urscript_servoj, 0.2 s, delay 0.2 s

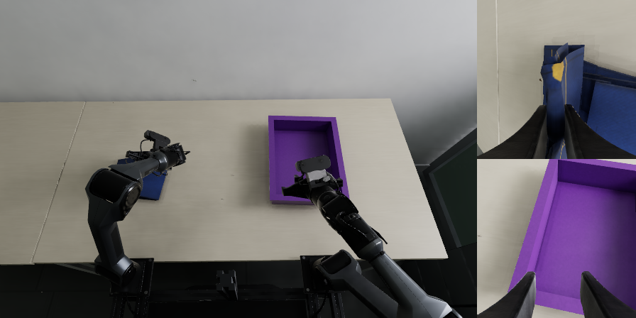R joints 28 52 -36 -20 41 30, 239 -228 237, 69 11 -71, 15 -99 0, 35. L joints -25 114 -65 54 67 -55, 364 315 102, 22 72 -66, 6 -68 -73, 12. Camera -102 -39 968, 49 0 -87, 0 -100 -1
servoj([0.4817, 0.9069, -0.6367, -0.3565, 0.7092, 0.5314]) # right
rq_move(166) # right
servoj([-0.4424, 1.9942, -1.1309, 0.9367, 1.1613, -0.9542]) # left
rq_move(225) # left

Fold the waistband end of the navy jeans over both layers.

rq_move(163) # right
servoj([-0.4722, 2.0615, -1.1488, 0.9321, 1.1627, -1.0055]) # left
rq_move(255) # left
